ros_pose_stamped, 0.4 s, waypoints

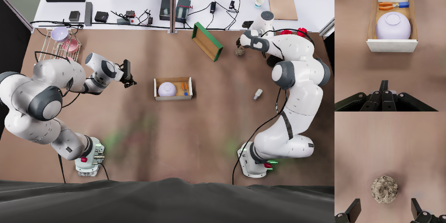R 758 -523 102, 19 -4 -98, 1 -100 4, 83. L 423 253 131, 5 -53 -85, -100 -8 0, 0. Camera -147 4 1219, 32 2 -95, 3 -100 -1
right_pose: {position: {x: 0.7579, y: -0.5231, z: 0.1023}, orientation: {x: 0.995, y: 0.008, z: 0.097, w: 0.022}}
right_gripper: {position: 0.0834}
left_pose: {position: {x: 0.4226, y: 0.2532, z: 0.1307}, orientation: {x: 0.707, y: -0.651, z: 0.204, w: 0.187}}
left_gripper: {position: 0.0001}

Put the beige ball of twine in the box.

right_pose: {position: {x: 0.7693, y: -0.5197, z: 0.0252}, orientation: {x: 0.995, y: 0.007, z: 0.102, w: -0.001}}
right_gripper: {position: 0.0838}
left_pose: {position: {x: 0.4229, y: 0.2532, z: 0.1306}, orientation: {x: 0.707, y: -0.651, z: 0.203, w: 0.186}}
left_gripper: {position: 0.0000}
